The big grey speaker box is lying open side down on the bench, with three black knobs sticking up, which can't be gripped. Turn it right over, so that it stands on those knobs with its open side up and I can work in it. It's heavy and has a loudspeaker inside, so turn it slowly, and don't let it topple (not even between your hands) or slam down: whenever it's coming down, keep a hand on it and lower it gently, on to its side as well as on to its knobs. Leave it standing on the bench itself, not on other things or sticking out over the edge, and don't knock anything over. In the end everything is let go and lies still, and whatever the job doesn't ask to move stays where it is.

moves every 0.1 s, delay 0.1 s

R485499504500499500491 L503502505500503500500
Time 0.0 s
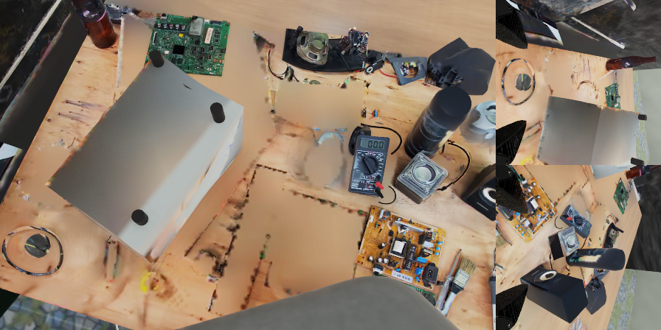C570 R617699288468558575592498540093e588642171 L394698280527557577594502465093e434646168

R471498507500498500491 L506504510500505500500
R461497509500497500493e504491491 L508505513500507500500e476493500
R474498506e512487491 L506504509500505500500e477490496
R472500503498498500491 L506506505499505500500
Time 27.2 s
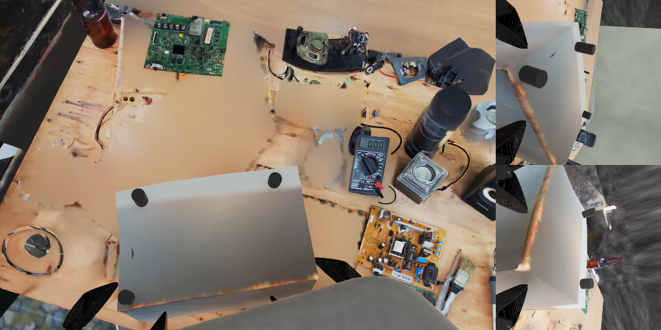C570 R519701281434528569575520564093e622633202 L465699274551526582586480453093e425628155

R489494493 L511497503499504499500
R488494492500499502500 L509497506499505499500
R487494491500500503500 L508497507500506499500
R500500500500500500500 L500500500500500500500
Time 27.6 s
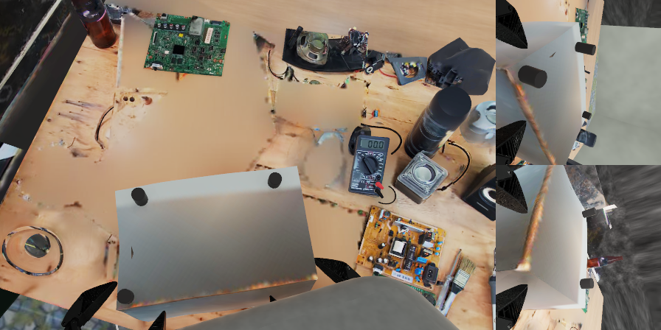C570 R518701281435528571576520562093e622633201 L465699274552527581585479453093e424628155

R500500500500500500500 L500500500
L501501502
hold
hold
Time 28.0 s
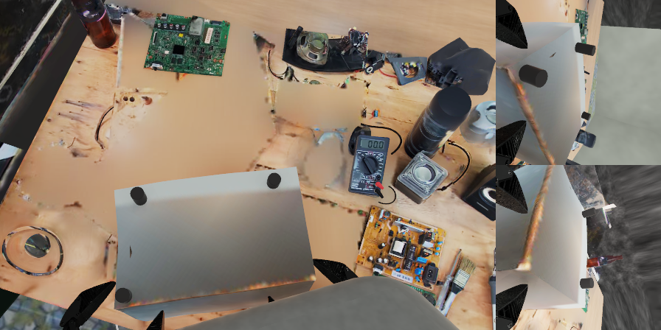C570 R518701280435528570576520562093e621633201 L464699274551527582586479453093e424628155

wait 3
R498499498501496501500 L503500500500501500500
R496498496501493502500 L506499500
R495498496500495501500 L508498500
R493497496 L509497499
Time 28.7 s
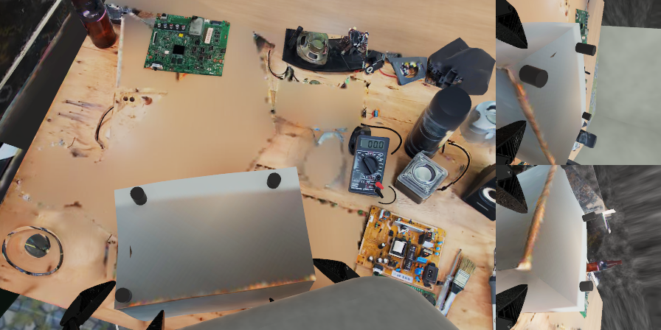C570 R518700280431527568573520566093e622633202 L464699274551528582586480453093e424628155

R491497495 L510497498
R490496494 L512496498
R490492496 L511492500500502498500
R490488498499498502500 L511489502499502498500
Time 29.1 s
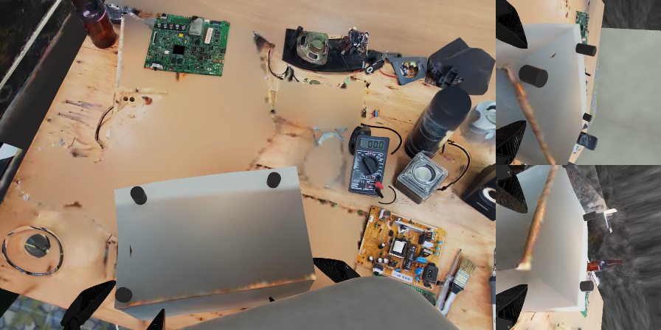C570 R518701280432528568573520565093e622633202 L465699274550529582587480455093e424628155

R490484501498497502500 L510485506499503498500
R489480505497498502500 L509481509499503497500
R487477510497498502500 L508478514498503497500
R487475513497498503500 L507476518498502498500
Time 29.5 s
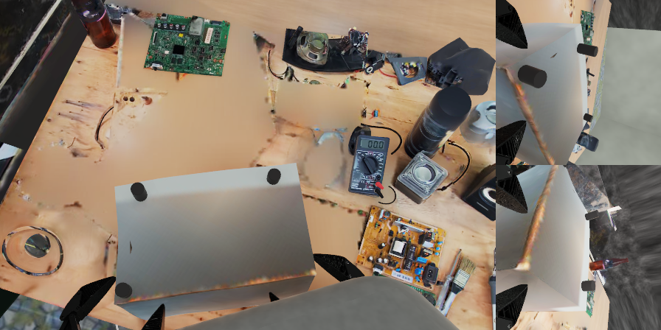C570 R518699283433534566574523564093e625630205 L464697277550534580586475456093e421627156

R486474515497498503500 L507476520498502498500
R486475515496498503500 L506476521498502497500
R486476516496498503500 L506477522498502497500
R487478516497498502500 L505479522498502498500
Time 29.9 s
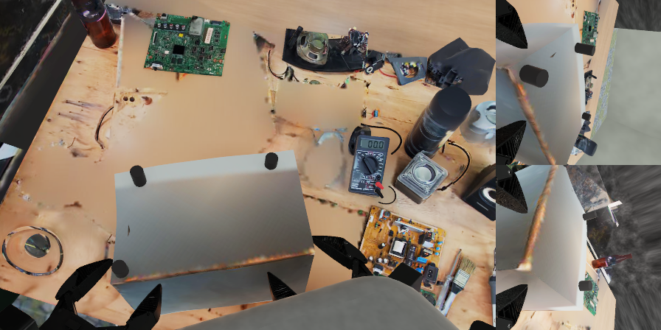C570 R517695289433538564574526562093e627628209 L464693283550538577586472458093e417627158

R488480514497498502500 L505481520498502498500
R489482511497498503500 L505483517498502497500
R490484509498498503500 L504485514499502497500
R491487504499498503500 L505488509
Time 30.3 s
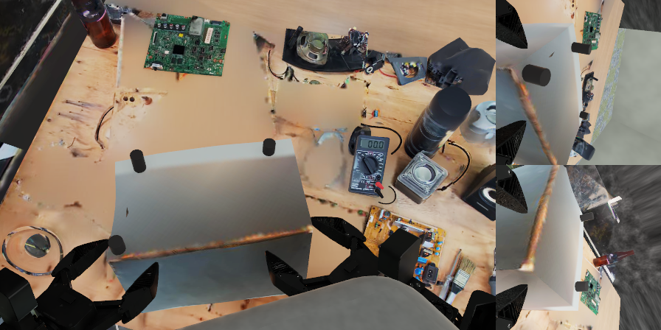C570 R517691296433543561574530560093e627628213 L463690290551543574586469459093e413630163

R491488503499498503500e498503500 L505489508500501498500
R491488503499498502500e498503500 L505489508
R491488503499498502500 L505489508
R492489503499499503500 L504490507500501498500
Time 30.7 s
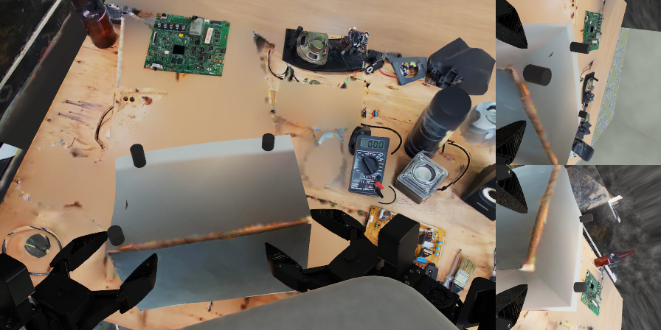C570 R516690298433544560574531560093e627628214 L463689293551544574586468459093e411631166

R492489502500499503500 L505490506
R492490502500499503500 L504491506
R492490503499499502500 L504491506501501498500
R492491502 L504491506
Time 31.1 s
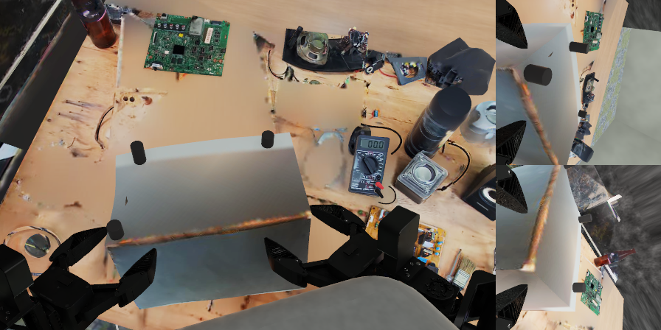C570 R516689300433545559574532559093e627628215 L462688294552545573585467460093e411632167

R493491500500498503500 L504492504
R493492499500498503500 L505492503
R493492498 L505492502
R493492498 L505493502
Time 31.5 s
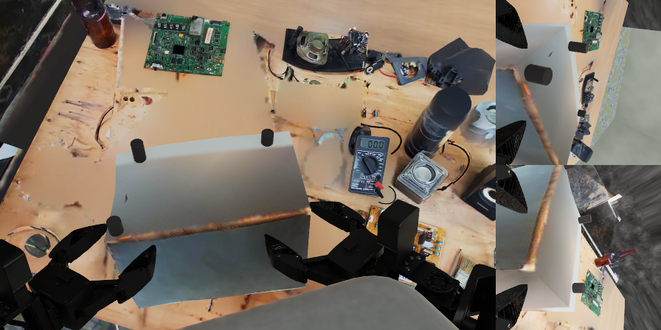C570 R516689300433545558573532560093e627628216 L462688295552545573585467460093e410633168

R493492498 L505493502
R493493498 L505493501
R493493498 L505493501
R493492498 L505493501
R493493497 L505493501
R493493497 L505493501
R493493498 L505493501
R493493498 L505493501
R493493497 L505493501
R497493498501499502490 L504493501
R500493498501499502490 L504494501
R503494499500499502480 L504495501
R505495500500499502484 L504495501
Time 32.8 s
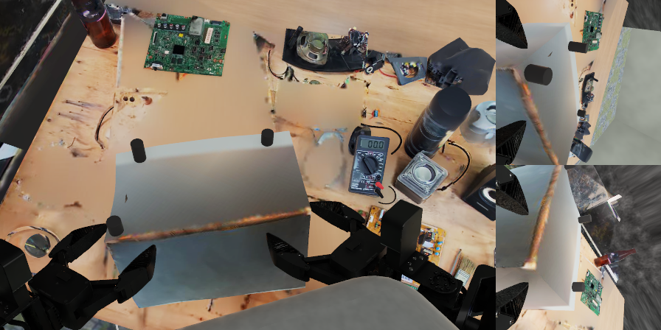C570 R518688300432545558573532560085e628627216 L462688295552545573585467460093e410633168

R506497501500499502478 L504497501
R506499501500499502484 L503499501
R503499500500500502489 L498498496
R500499498500500501494 L493496491
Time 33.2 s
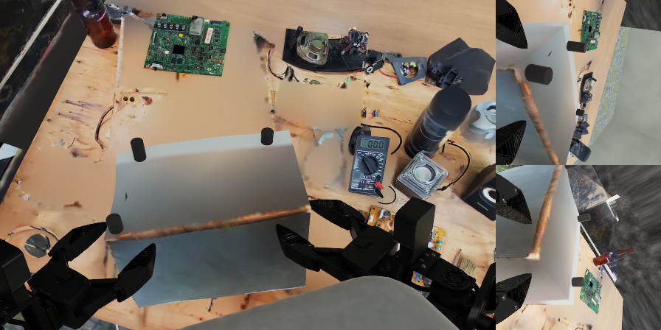C570 R521688301432544558573533560066e629625216 L462687295553543573585466459093e410631167

R498499498 L483493482
R498498498 L474493476
R497498498 L473496477
R497498498 L468500485502501506460
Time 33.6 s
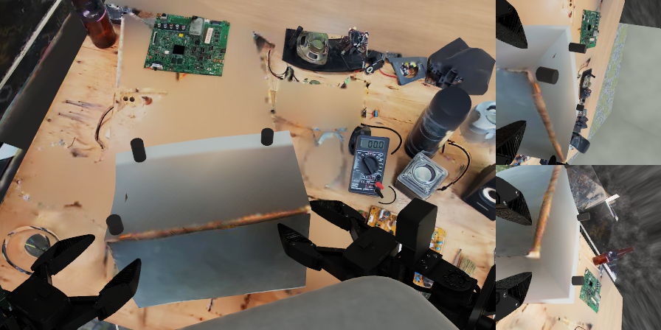C570 R521688301432544559573533560065e629625216 L457684288555542573583465457093e409626163

R497498499 L461502492506504511460
R497498499 L464505496506503510460
R498498498 L469511507506503510460
R498498498 L470515517507505512460
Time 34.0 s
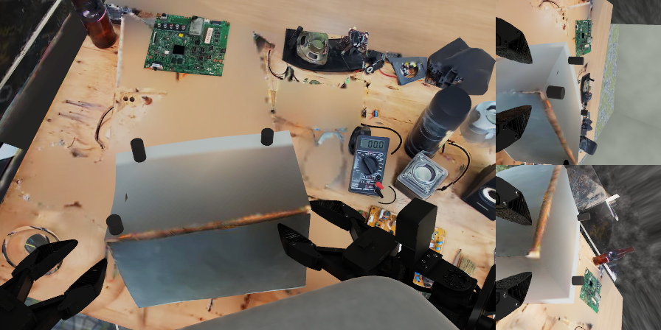C570 R521688301432544559573533560065e629625216 L445684287554541573584480449048e408622161

R497498498 L475513518506504510460
R497498499 L482514522507504509465e496518519
R497498499 L486517528508505511480e496523524
R498498499 L488514527507503509493
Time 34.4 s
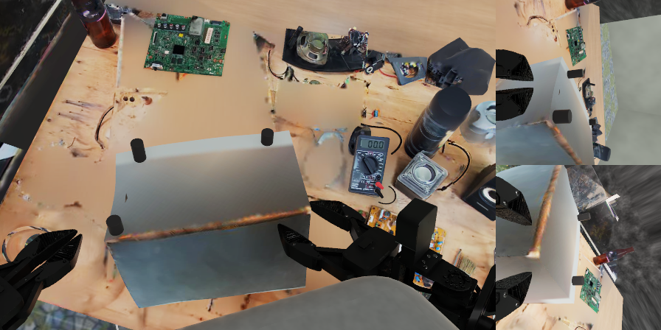C570 R521688301432544559573533560065e629625216 L438689296554541574581498441000e405628169

R498498499 L491513527507504509500
R498498499 L493517530508505511500
R498498499 L494515528506504509500
R498499499 L496514528506504509500
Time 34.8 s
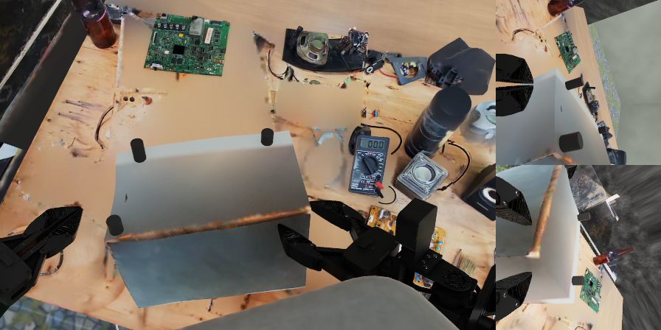C570 R521688301432544559573533560065e629625216 L437695307555539574576514436000e404635179

R498499499 L497515532508505511500
R498499499 L498514528507504509500
R498498499 L499514529507503509500
R498498499 L500515532508504510500
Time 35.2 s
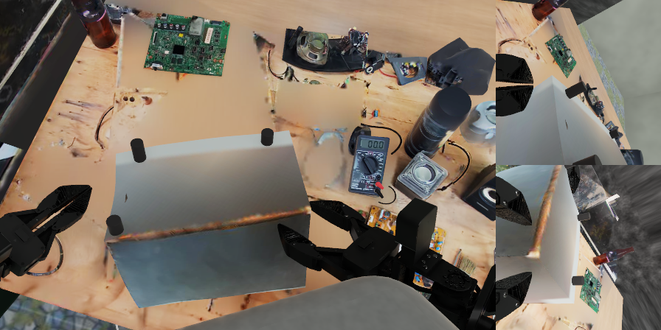C570 R521688301432544559573533560065e629625216 L438700317555539574568531433000e404641191

R498499499 L501512528507504508500
R498499499 L502513528507504509500
R498499499 L504515531508504510500
R498499499 L504512528507503508500
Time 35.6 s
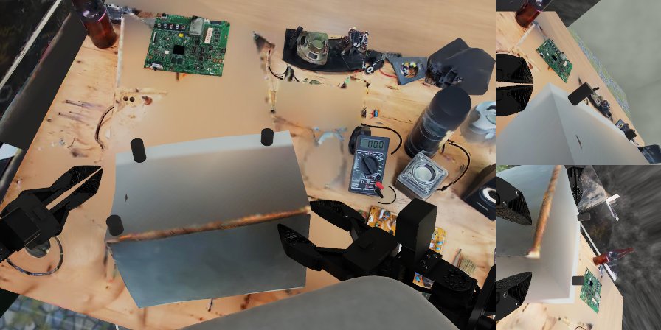C570 R521688301432544559573533560065e629625216 L441705329556537574558547433000e406646202

R498498499 L504510524506503507500
R498499499 L504509521505503507500
R498499499 L504508519505502506500
R498499499 L502506516504501505500
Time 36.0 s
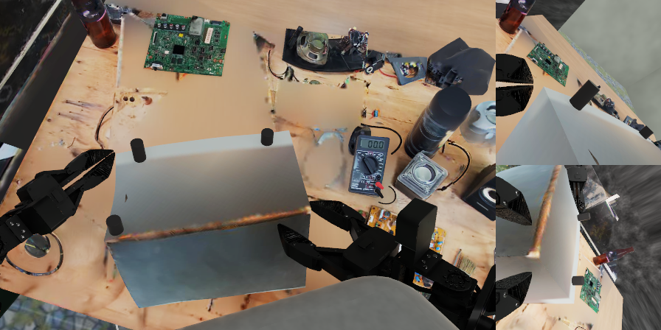C570 R521688301432544559573533560065e629625216 L444708336556536574550556434000e408649212

R498499499 L501506512503501504500
R498499499 L501504510503501503500
R498499499 L502503506504502505500
R498499499 L503501502505503506500
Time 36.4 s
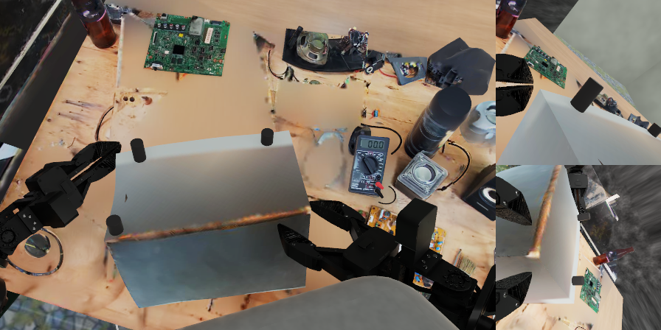C570 R521688301432544559573533560065e629625216 L446710340556536574544563436000e410649217

R498499499 L504500500505503506500
R498499499 L505500500505503506500
R498499499 L506500499508505510500
R498499499 L507499499510508513500
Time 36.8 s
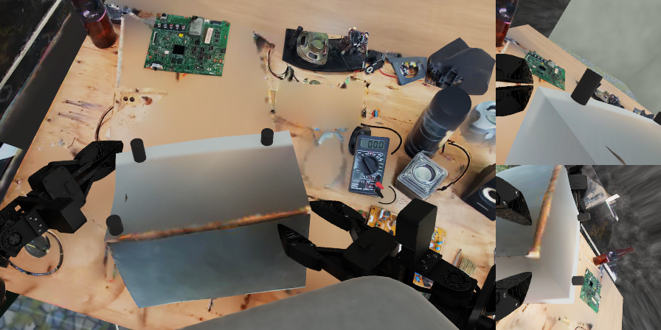C570 R521688301432544559573533560065e629625216 L447710341556535575533573441000e409649219

R498499499 L506500498506506507500
R498499499 L505501498502502501500e503502501
R498499499 L504501498e505503499
R498499499 L504501498
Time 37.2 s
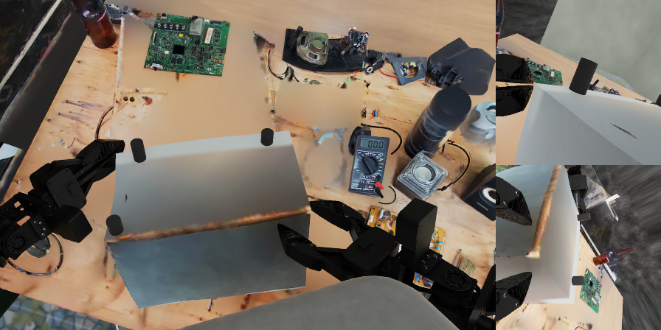C570 R521688301432544559573533560065e629625216 L447710341557535575526579444000e409648220

R498499499 L504501498
R498499499 L504501498
R498499499 L504501498
R498499499 L504501498
R498499499 L504501498
R498499499 L504501498
R498499499 L504501498
R498499499 L504501498
R498499499 L504501498
R497498502499499501500 L503502500499501500500
R497497504497499500500 L503503502
R496495509495500500500 L502505504497501501500
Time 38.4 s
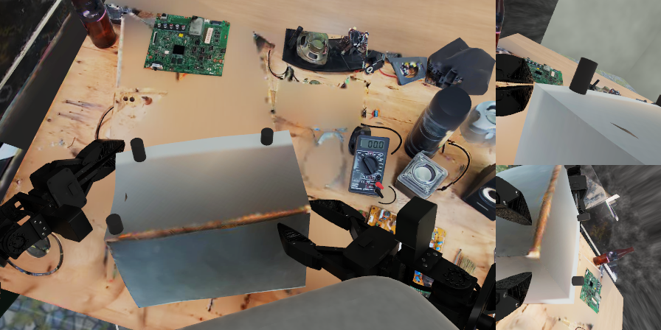C570 R521688302432544558573534560065e629625216 L447710341557535574526578443000e409649220

R496494511494500499500 L502506505496501501500
R496494513494500499500 L502506506496501501500
R496494514494500500500 L503507507496502500500
R496494515494500500500 L503507507496502500500
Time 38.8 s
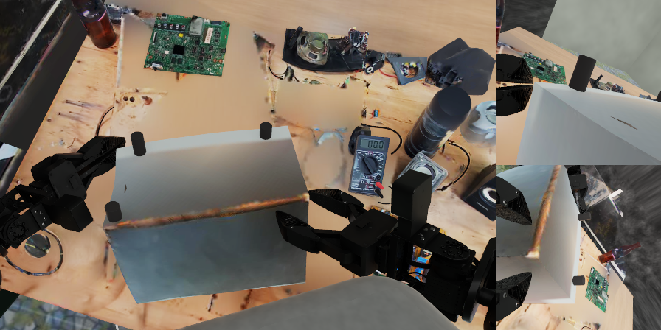C570 R520686307432551553573539556065e628626222 L447712344557540571523575438000e410648224

R496494515494499500500 L502507506496501501500
R495495515494499500500 L503507506497502502500
R495495515494500500500 L503507506498503503500
R496496513495500500500 L504505505499504503500
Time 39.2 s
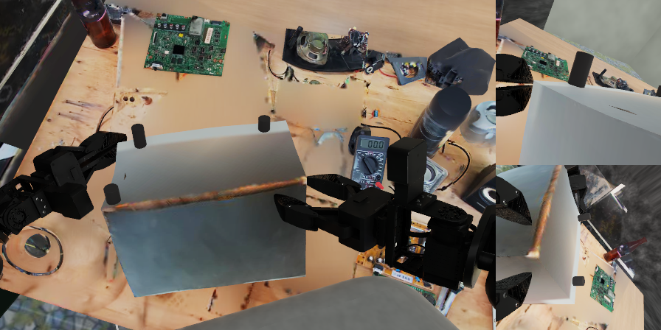C570 R519685313433556548573543553065e627627227 L447715347557546568519573435000e411648229

R496496510496500500500 L505504504500503503500
R497497508497500500500 L504504503500503503500
R497497506497500500500 L505503502
R504495502 L505501500
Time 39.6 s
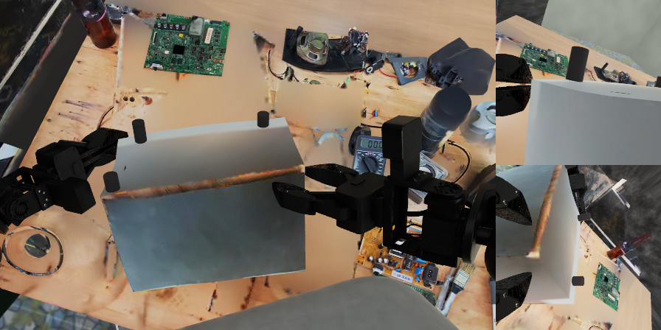C570 R519685316433559545574545551065e626628231 L447716348557548566514574434000e411647232

R510493498 L505500499
R522488494 L504500499
R532488491 L504500499
R532490492e521469484 L504500499
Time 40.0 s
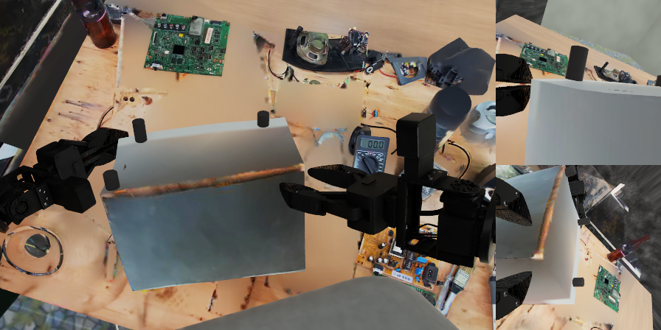C570 R525680312432558545572546551063e630621229 L447717348558548566514574434000e411647233

R534496498506497496460e517471487 L504500499
R538500505512493493460 L504500499
R537510516514491491460 L504500499
R530517523514491491463 L504500499
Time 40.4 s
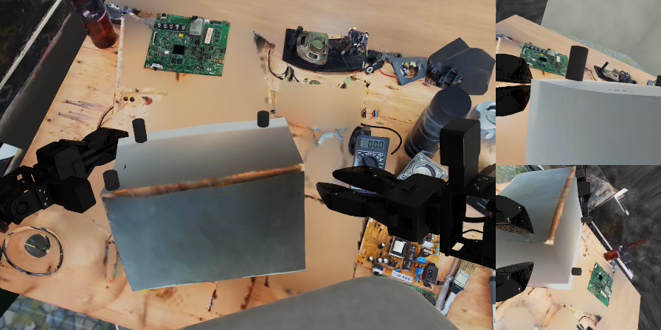C570 R536679312431557545569533564025e635613225 L447717348558548566514574434000e411647233

R521522530514492491475 L504500499
R512524531514492492487 L504500499
R506516520507496495500 L504500499
R503516520507496495500 L504500499
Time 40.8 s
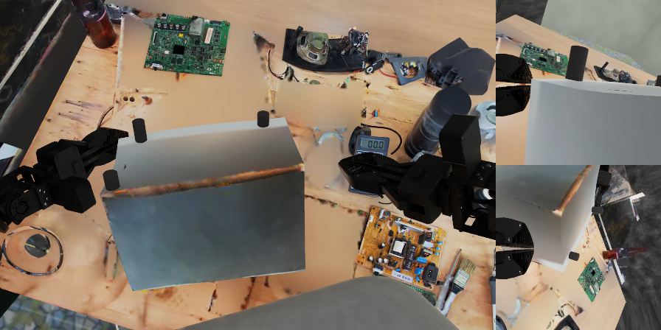C570 R541686321431556547564516575000e632617226 L447717348558548566514574434000e411647233

R500520527512492493500 L504500499
R501516520508495496500 L504500499
R499516520508496496500 L504500499
R497520526512493493500 L504500499
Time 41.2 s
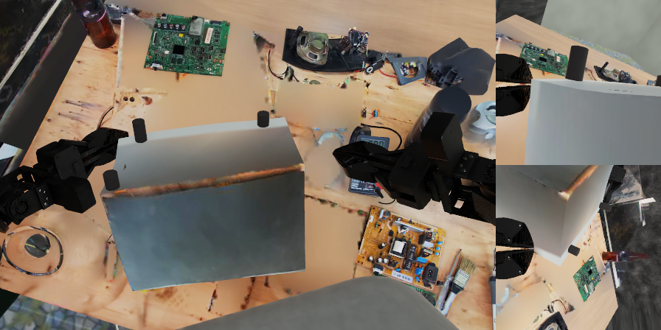C570 R540691328431555547557502582000e628625230 L447717348558548566514574434000e411647233

R498517517508495495500 L504500499
R497516519508495495500 L504500499
R494521525512493493500 L504500499
R496516518508496496500e483516508 L504500499
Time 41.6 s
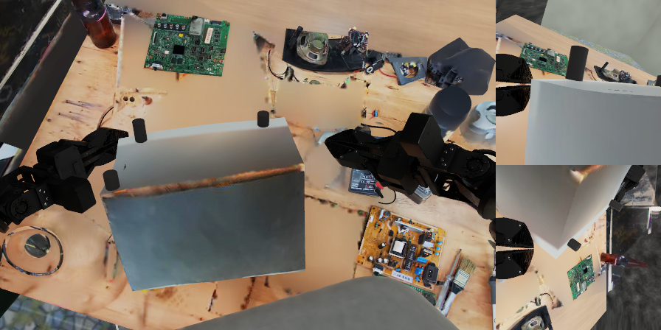C570 R537699337430553548546482587000e621632235 L447717348558548566514574434000e411647233

R496517517508496495500 L504500499
R494520525512493493500 L504500499
R495516517507495495500 L504500499
R495517518507495495500 L504500499
